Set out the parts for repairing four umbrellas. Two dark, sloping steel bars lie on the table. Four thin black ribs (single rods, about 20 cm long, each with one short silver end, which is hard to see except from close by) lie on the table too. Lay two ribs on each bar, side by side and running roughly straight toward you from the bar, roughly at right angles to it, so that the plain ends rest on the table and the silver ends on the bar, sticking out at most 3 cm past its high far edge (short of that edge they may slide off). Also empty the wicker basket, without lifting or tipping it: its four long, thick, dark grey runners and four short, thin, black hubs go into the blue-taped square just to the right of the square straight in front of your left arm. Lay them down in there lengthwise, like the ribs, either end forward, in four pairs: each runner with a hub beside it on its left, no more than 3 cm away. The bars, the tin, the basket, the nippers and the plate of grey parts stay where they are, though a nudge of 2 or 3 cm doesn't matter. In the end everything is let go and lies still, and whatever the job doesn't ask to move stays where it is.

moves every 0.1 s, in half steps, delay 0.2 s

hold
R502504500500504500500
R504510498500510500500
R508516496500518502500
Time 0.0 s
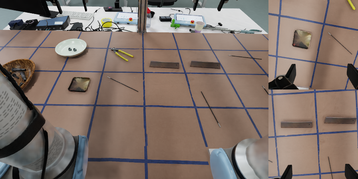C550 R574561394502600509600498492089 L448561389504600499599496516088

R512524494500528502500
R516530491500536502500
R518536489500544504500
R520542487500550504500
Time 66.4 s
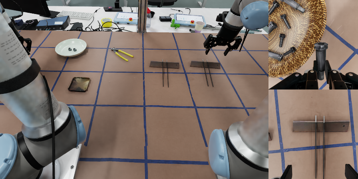C550 R609616401501599512599500489089 L374618394500600500582500558016

L735534573500532500490
L781540565500538500490
L734534549502532500490
L784540535502538500490
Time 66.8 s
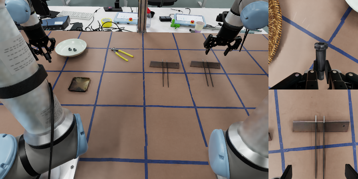C550 R609616401501599512599500489089 L401622403500600499588500547016

L713530519502528500490
L762538501500534500490
L700530496500526500490
L753538476500534500490
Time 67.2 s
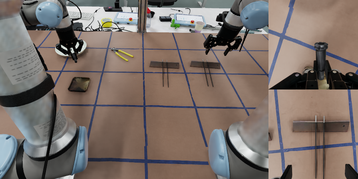C550 R609616401501599512599500489089 L431627407500600500594500534016

L790544450500540500490
L740536454500532500490
L761540429500536500490
L759540412500534500490
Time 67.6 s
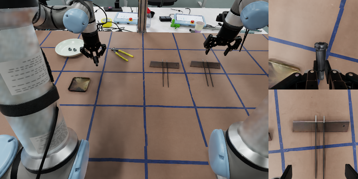C550 R609616401501599512599500489089 L462631404500600500598500520016

L701532426500528500490
L695532416500526500490
L667528419500524500490
L633522431502520500490
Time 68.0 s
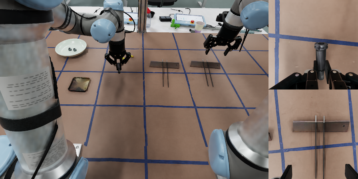C550 R609616401501599512599500489089 L490636395500600499600500507016

L594514450502514500490
L557508470502508500490
L529504483
L514504491
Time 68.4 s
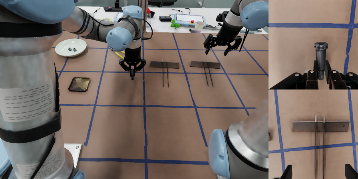C550 R609616401501599512599500489089 L505638387500600500600500499016

L506502496
hold
hold
hold
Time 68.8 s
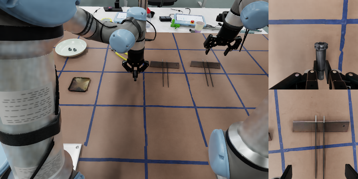C550 R609616401501599512599500489089 L507638386500600500600500498016

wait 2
L498512502
L500524502
L500536502
L500542500
L498544500
L498536500
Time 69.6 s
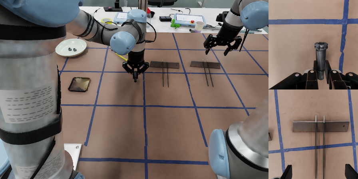C550 R609616401501599512599500489089 L507642386500600500600500498016

L498528500
L498518500500500500514
L500512500500500500507
L500506500500500500507
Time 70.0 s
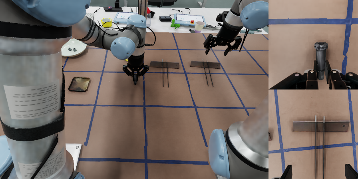C550 R609616401501599512599500489089 L507646386500600500600500498016

L500504502500500500507
L500454500
L500406500
L480374501
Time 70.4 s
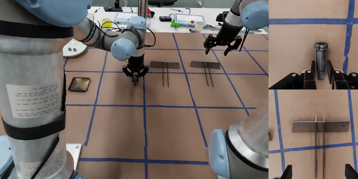C550 R609616401501599512599500489089 L507646386500600500600500498023

L460354504
L430366503
L408382504
L422416503
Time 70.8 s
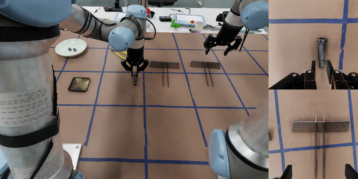C550 R609616401501599512599500489089 L504632386500600500600500498023

L442446500
L466470499
L482484499
L492492498
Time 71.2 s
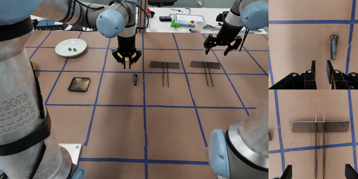C550 R609616401501599512599500489089 L495623386500600500600500498023

L496494500
L498496500
hold
hold
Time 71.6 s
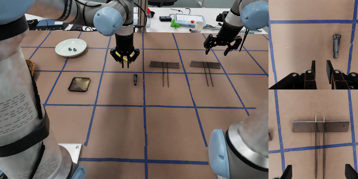C550 R609616401501599512599500489089 L494622386500600500600500498023

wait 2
L492502506
L463504522500498500500
L418508545500494500500
L361514570500490500500
L299520588500486500500
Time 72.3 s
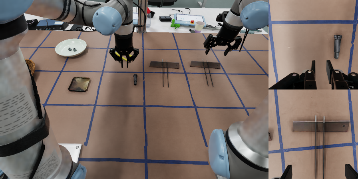C550 R609616401501599512599500489089 L492621388500600500600500499023

L240524595500482500500
L285520573500484500500
L246524566500482500500
L208526552498480500500
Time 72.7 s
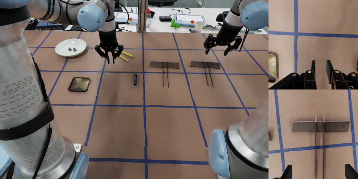C550 R609616401501599512599500489089 L467623398500600500600500505023

L261522536498484500500
L217526519498482500500
L290520508500486500500
L245524490500484500500
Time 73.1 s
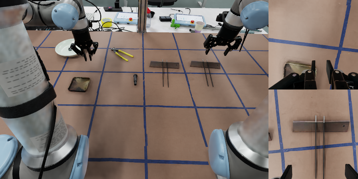C550 R609616401501599512599500489089 L437626405500600500599500512023

L206526466500480500500
L258522466500484500500
L229524441500482500500
L304520450500486500500
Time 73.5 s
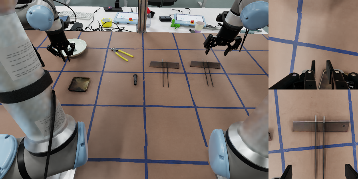C550 R609616401501599512599500489089 L405628404500600500598500519023

L279522427500484500500
L268524405500484500500
L315520419500486500500
L312520403498486500500
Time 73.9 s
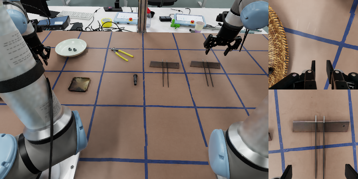C550 R609616401501599512599500489089 L375631395500600500596500526023

L326518401498486500500
L342516402498488500500
L377514417500490498500
L418510441500494498500
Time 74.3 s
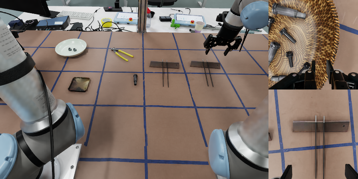C550 R609616401501599512599500489089 L353632384500600500595500532023

L453508464
L477506481
L490506490
L496504496
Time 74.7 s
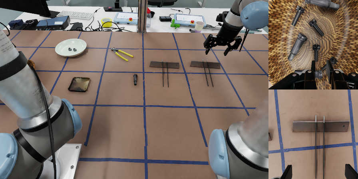C550 R609616401501599512599500489089 L346633378500600500594500534023

L498504498
hold
hold
hold
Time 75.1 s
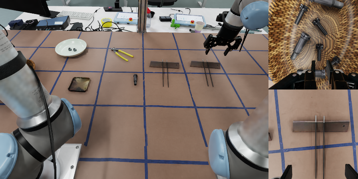C550 R609616401501599512599500489089 L345634378500600500594500534023

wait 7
L500510500
L500522500
L500534500500502500500
L500544500
L500546500
L500548500
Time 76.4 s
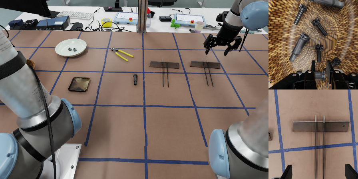C550 R609616401501599512599500489089 L345636378500600500594500534023

L500548500
L500548500
L500546500
L500538498
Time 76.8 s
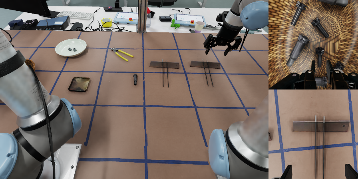C550 R609616401501599512599500489089 L345642378500600500594500533023

L500530498
L500520498500502500483
L500512498500502500483
L500508500500502500483
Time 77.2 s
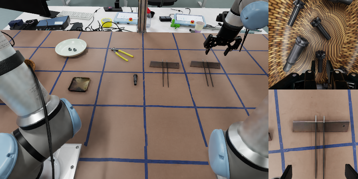C550 R609616401501599512599500489089 L345646378500600500594500533023

L500504500
L500456500
L500408498
L522368501
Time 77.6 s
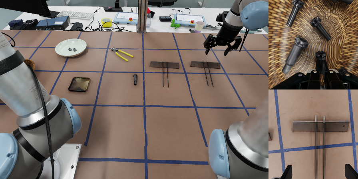C550 R609616401501599512599500489089 L345647378500600500595500532009

L544342504
L580344505
L610352508
L594392504
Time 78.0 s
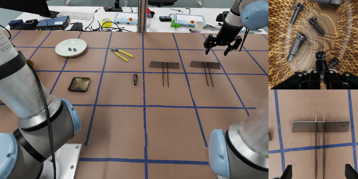C550 R609616401501599512599500489089 L348632378501600500595499532009

L570428503
L540458502
L520478501
L510488500
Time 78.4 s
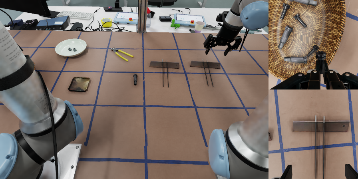C550 R609616401501599512599500489089 L359619379500600500595500532009

L504494500
hold
hold
L496502500
